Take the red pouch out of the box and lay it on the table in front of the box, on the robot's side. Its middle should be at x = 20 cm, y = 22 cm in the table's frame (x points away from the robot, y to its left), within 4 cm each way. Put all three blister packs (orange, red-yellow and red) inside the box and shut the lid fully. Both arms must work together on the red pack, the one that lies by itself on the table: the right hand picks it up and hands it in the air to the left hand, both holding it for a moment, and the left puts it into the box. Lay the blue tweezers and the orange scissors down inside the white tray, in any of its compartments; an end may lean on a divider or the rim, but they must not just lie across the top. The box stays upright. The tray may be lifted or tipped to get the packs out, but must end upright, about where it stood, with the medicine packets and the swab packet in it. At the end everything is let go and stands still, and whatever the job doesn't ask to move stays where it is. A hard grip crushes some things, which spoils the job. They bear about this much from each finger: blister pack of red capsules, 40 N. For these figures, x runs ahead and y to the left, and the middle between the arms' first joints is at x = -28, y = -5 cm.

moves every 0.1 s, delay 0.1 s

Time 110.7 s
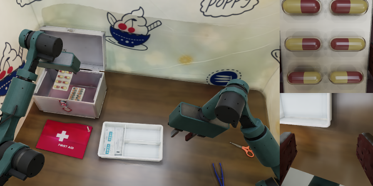C554 R532689339465594503593535490042e591670295 L431683405507591540598500483057e417650311

hold
hold
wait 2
L500509502e500503499
L500532507e499510496
L499560510e497517494
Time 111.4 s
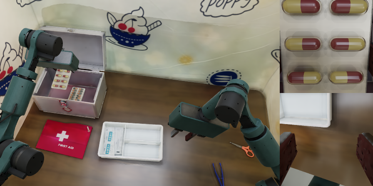C554 R532689339465594503593535490042e591670295 L430685407506591541599500485057e417650311

L500579508e496522491
L500583503e496522490
L501572498e496519491
L501547496e498513493
L500519497e499506497
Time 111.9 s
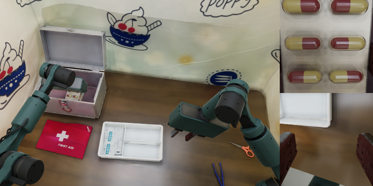C554 R532689339465594503593535490042e591670295 L431722409506592540599500485057e415659307

L500503499
hold
hold
hold
L500500500500500500515
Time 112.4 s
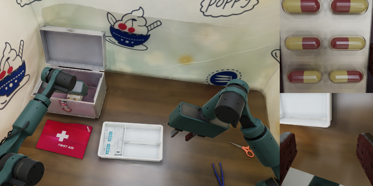C554 R532689339465594503593535490042e591670295 L431724409506591540599500485057e415660307

L500500500500500500515
L500500500500500500506
hold
hold
hold
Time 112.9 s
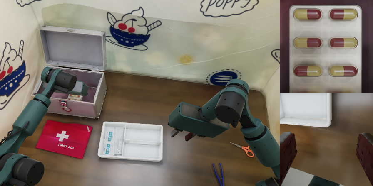C554 R532689339465594503593535490042e591670295 L431724409506591540599500485071e415660307

L500493500
L500485500
L500469500
L500456500
L501451500
L500451499
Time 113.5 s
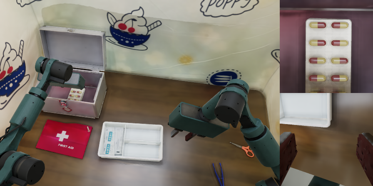C554 R532689339465594503593535490042e591670295 L430710408505591540599500486071e416658308

L500451498
L500451498
L500451497
L500450497
L500450496
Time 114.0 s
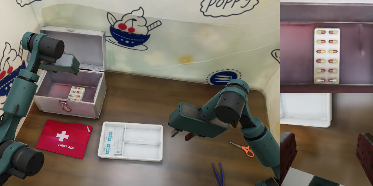C554 R532689339465594503593535490042e591670295 L430685407505592540599500486071e417649311

L499450496
L499471498
L500491500
hold
hold
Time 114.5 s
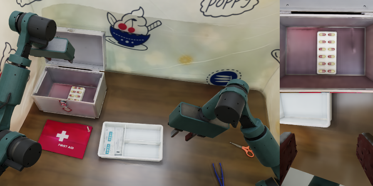C554 R532689339465594503593535490042e591670295 L429669406506591541599500486071e418642314

hold
L499500502501501501500e499502500
L495500509505504504500e498506499
L489500517510508508500e495512497
L486499522513512512500e493518495
L485497526516516516500e491521494
L487494527518519520500e490525492
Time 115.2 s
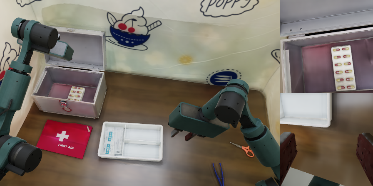C554 R532689339465594503593535490042e591670295 L427669412502586552596513474071e416646313

L492493526519521524500e489528490
L500491523520524527500e489529488
L509490517519525529500e489529486
L519491511518525530500e489528485
L528492506517524530500e489526484
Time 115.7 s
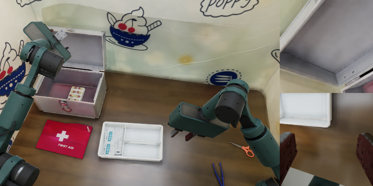C554 R532689339465594503593535490042e591670295 L427662425498556583555570454071e410661307

L533495499516523528500e490524484
L536497494514521525500e492522485
L534500492511517520500e494517487
L527501492509513515500e495512490
L516502494505507508500e497508494
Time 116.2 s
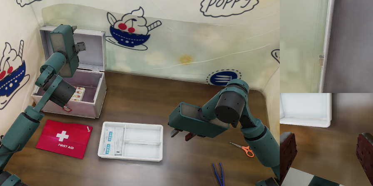C554 R532689339465594503593535490042e591670295 L444659423512533594501594466071e406671300

L506502498501502503500e499503498
hold
hold
hold
hold
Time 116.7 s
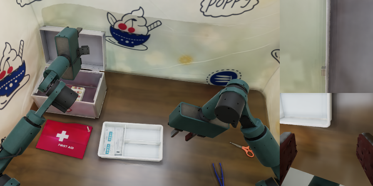C554 R532689339465594503593535490042e591670295 L447660422514531594496595469071e405672299

L501501503e500499501
L502503513e503493505
L503506524e506487510
L504507529e508483512
L504507528e508482512
L503506522e507484510
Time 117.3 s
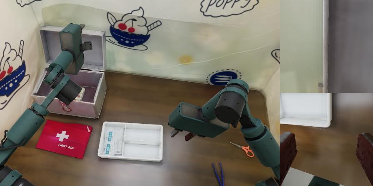C554 R532689339465594503593535490042e591670295 L448664432514532594495595469071e407667302

L502504513e504490506
L501501505e501496502
hold
hold
hold
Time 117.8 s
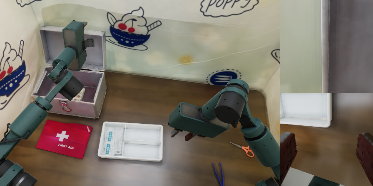C554 R532689339465594503593535490042e591670295 L449665437514531594495595469071e409663305

hold
L500500500500500500460
L500499500500500500460
L500500500500500500460
L500500500501500500461
L499500500500500500473
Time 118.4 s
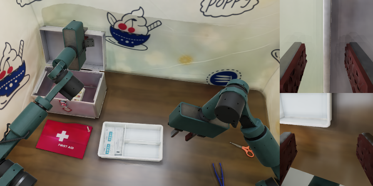C554 R532689339465594503593535490042e591670295 L449665437514531594495595469018e409663305

L500501500500500500491
hold
hold
hold
L499498495504500499497
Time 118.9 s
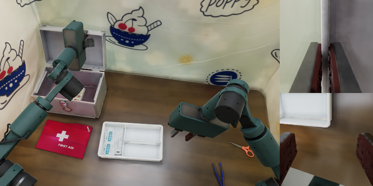C554 R532689339465594503593535490042e591670295 L449665437514531594495595469004e409664304

L498496490508500499497
L498497487509501499497
L499498486509500499497
L499498486510500499497
L499499490507500499497
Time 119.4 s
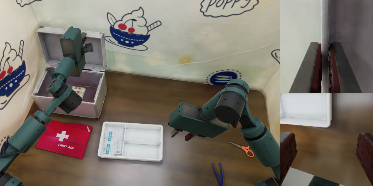C554 R532689339465594503593535490042e591670295 L448663431515517597497599483004e406673298

L499500490507500499497
L499499488509500499497
L499500486510500500497
L498500486509500499497
L498501486509500499497
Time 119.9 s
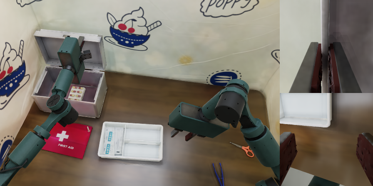C554 R532689339465594503593535490042e591670295 L447662426515502599500600498004e406680291

L499502485510500499497
L499502485510500500497
L499502486509500500497
L499502487509501500497
L498503488508500500497
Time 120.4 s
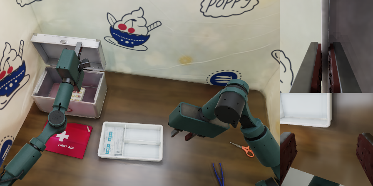C554 R532689339465594503593535490042e591670295 L446662418515483597503599517004e401686285

L498503490507500499497
L499502491507500499497
L499502491506500500497
L499502493505500500497
L500503494505500499497
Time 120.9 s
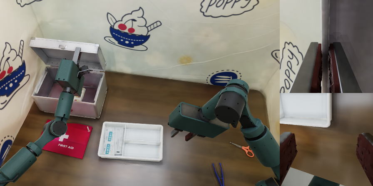C554 R532689339465594503593535490042e591670295 L446663413515471594504596529004e395687284

L500503494504500499497
L499502494504501500497
L499502495504501500497
L500502496503500499497
L500501496503500499497
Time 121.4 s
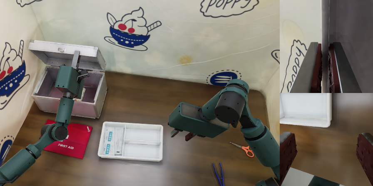C554 R532689339465594503593535490042e591670295 L445664410515463592506593536004e392686284

L500501496
L500502496502500500497
L500502497
L500501498502500500497
L500501498
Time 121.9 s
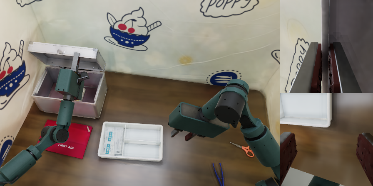C554 R532689339465594503593535490042e591670295 L445664408514459590506591540004e392686284

L500501497502500499497
L500502497
L500501498502500500497
L500501498
L500502498501500500497
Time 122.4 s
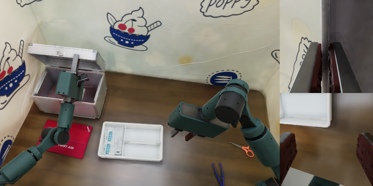C554 R532689339465594503593535490042e591670295 L445665407514457589506590543004e392686284

L500501498502500500497
L500501497
L500502498501500500497
L500502498502500500497
hold
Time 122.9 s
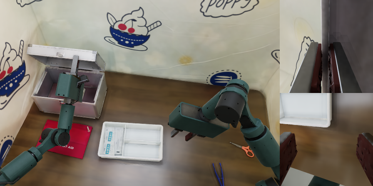C554 R532689339465594503593535490042e591670295 L445665406514454588507589546004e393686285

hold
hold
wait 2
L500496497496501500540
L500492493493501500540
L498490491490501500540
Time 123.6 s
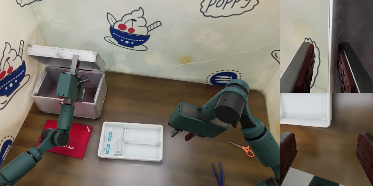C554 R532689339465594503593535490042e591670295 L445664405514456589506590544024e392688282

L498489491487500501526
L498499490486500501509
L500510489485501500500
L500512492487500499500
L501511492489500499500
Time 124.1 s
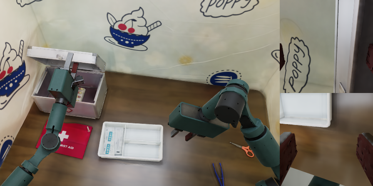C554 R532689339465594503593535490042e591670295 L443662400515478596502598522059e396695270

L500513492489501500500
L500514491489501499500
L500510494492500499500
L500511495492500499500
L499513494490500501500
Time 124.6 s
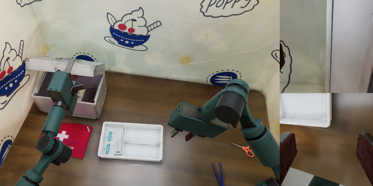C554 R532689339465594503593535490042e591670295 L443668397516496599501600504059e403697263

L500514493489500501500
L500511495492500500500
L500511496492500501500
L499513496491500501500
L499514495490500501500
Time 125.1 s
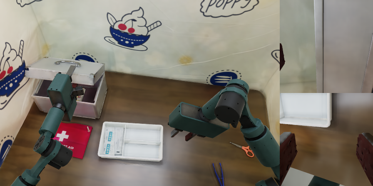C554 R532689339465594503593535490042e591670295 L443675394515513598499599487059e400696265

L500513496491500501500
L500512497492500501500
L500513497491500501500
L500514497491500501500
L500510498493500501500
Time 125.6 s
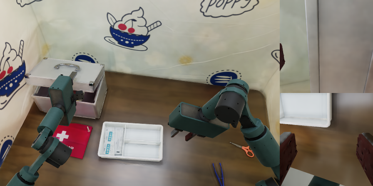C554 R532689339465594503593535490042e591670295 L442682392514528595496596472060e399695267

L500510498493500501500
L499513498492500501500
L499514499491500501500
L500508499494500500500
L501507499495500500500
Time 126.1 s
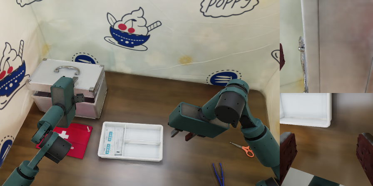C554 R532689339465594503593535490042e591670295 L442689391513544589494590457060e399694271

L500513498492500501500
L500508499495500501500
L500504500
L500506499
L499503496
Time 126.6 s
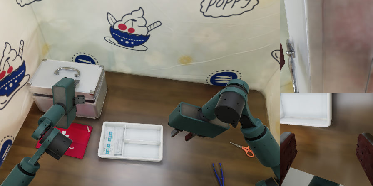C554 R532689339465594503593535490042e591670295 L442693390513550586493587450060e400693273

L499499493
L499496491
L499494489
L498494488
L498494488
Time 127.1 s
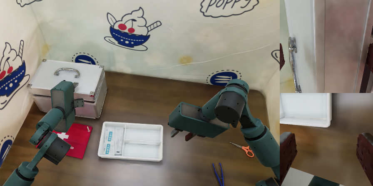C554 R532689339465594503593535490042e591670295 L442691386513550586493587451060e400694270

L499494488
L499494488
L499496492
L498485491
L498473487
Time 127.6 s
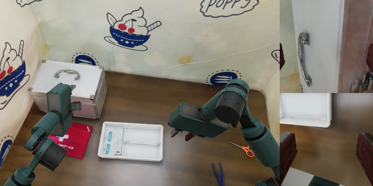C554 R532689339465594503593535490042e591670295 L441688380513550586493587450060e400695268

L499465489
L500462493
L500476498
L500493500
hold
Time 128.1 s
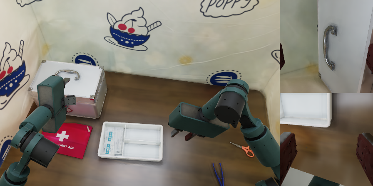C554 R532689339465594503593535490042e591671295 L440673376513549586493587451060e403692274

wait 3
R508507501499498497500e502501499
R531523503496495490500e505501499
R557538501491492483500e509502497
R573544493486490480500e511503496
R576540485482489481500e511503496
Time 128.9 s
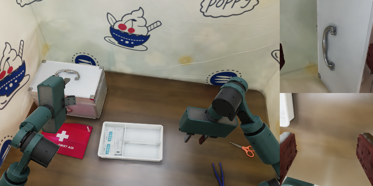C554 R549700339482598491598518497042e594671294 L440673376513549586493587451060e403692274

R566530482482491485500e509502497
R542516487488494491500e506501498
R516506494495498497500e503500499
R503501499
hold
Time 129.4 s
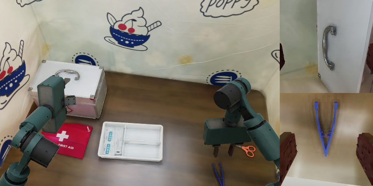C554 R572711332502595470600501507042e597673292 L440673376513549586493587451060e403692274

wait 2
R500514492e500511490
R502542473e500533468
R504561456e499547449
R504549461e499537454
R501522481e500516479
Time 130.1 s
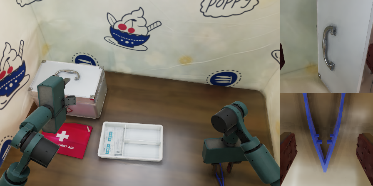C554 R573726322502595470600500507042e597683281 L440673376513549586493587451060e403692274

R500504496
hold
hold
hold
R500500500500500500493
R500500500500500500493
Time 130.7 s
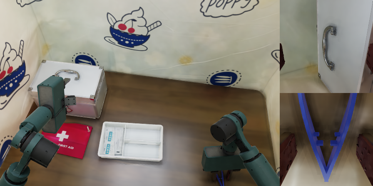C554 R573731318502595469600501507040e596687276 L440673376513549586493587451060e403692274

R500500500500500500487
R500500500500500500487
R500500500500500500487
R500500500500500500487
R500500500500500500488
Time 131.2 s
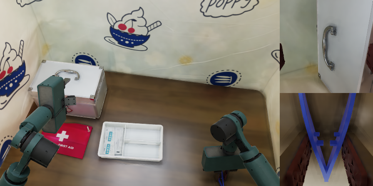C554 R573731318502595469600501507019e596687276 L440673376513549586493587451060e403692274

R500500500500500500490
R500500500500500500492
R500500500500500500494
R500500500500500500495
R500500500500500500495
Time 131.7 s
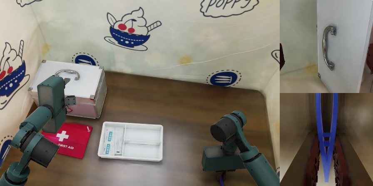C554 R573731318502595469600501507008e596687276 L440673376513549586493587451060e403692274

R500493500
R499485500
R497478500
R495475500
R492474501
R489473501
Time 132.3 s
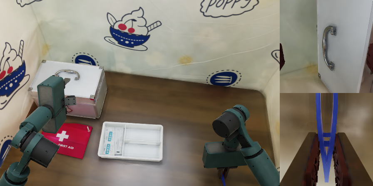C554 R571722318502595469600500507008e595685279 L440673376513549586493587451060e403692274

R493484500
R498496500e503497503
hold
hold
hold
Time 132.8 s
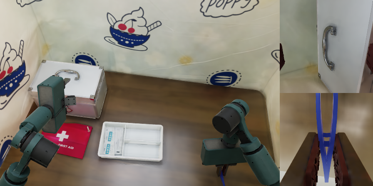C554 R569716318502595469600501507008e593683282 L440673376513549586493587451060e403692274

hold
R499500502500501500492e499499501
R495500504501504500492e497499502
R490501508502508500492e494498503
R485501512503512500492e491497504
R481501516503515500492e488496506
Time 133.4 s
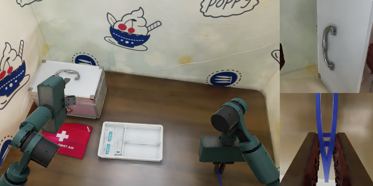C554 R566717320499596471600500498008e591683283 L440673376513549586493587451060e403692274

R477500519503518500492e486495507
R473500521503521500492e484494508
R470500523503523500492e482493508
R468499524503524501492e480492508
R466499525502526501492e479492507
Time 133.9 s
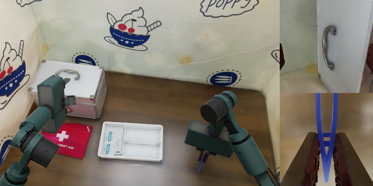C554 R553717332490597479592501460008e584680286 L440673376513549586493587451060e403692274

R464498525502527501492e478490507
R463497525501527501492e478490507
R463497524500527502492e477489506
R463497523500526502492e478489505
R463497521500526502492e478489504
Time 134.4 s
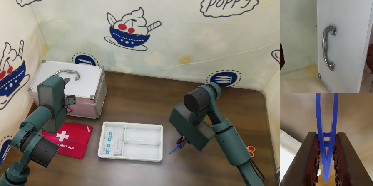C554 R535716345479597489560503420008e572675290 L440673376513549586493587451060e403692274

R464497519500525502492e478489503
R465497517499524502492e479489502
R466497514498522502492e480489502
R469496512498520502492e482489502
R472497511499518502492e484491501
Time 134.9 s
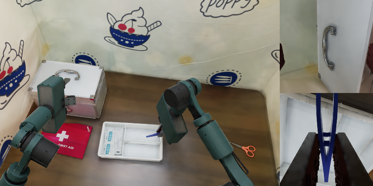C554 R518715354473596497522503402008e562670292 L440673376513549586493587451060e403692274

R475497509499515502492e486492500
R478498506499513502492e488493500
R483498505499510502492e491494500
R488499503499507501492e493495500
R493499502499504500492e496497500
